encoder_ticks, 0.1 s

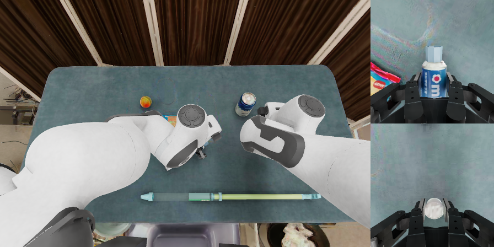R joints 1 11 -5 -142 14 153 -64, 475 -269 76, 1 10 -100, 6 -99 -10, 27. L joints -8 21 -22 -134 13 157 -26, 447 -31 51, 3 -6 -100, -86 -52 1, 38. Camera 220 -12 859, 38 3 -93, 7 -100 -1
2064,2175,1996,431,2208,3784,1320,27,1955,2291,1803,520,2196,3833,1751,38

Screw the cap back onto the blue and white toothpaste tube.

2037,2095,2008,453,2285,3647,1253,0,2082,2226,1687,458,2059,3875,1936,0
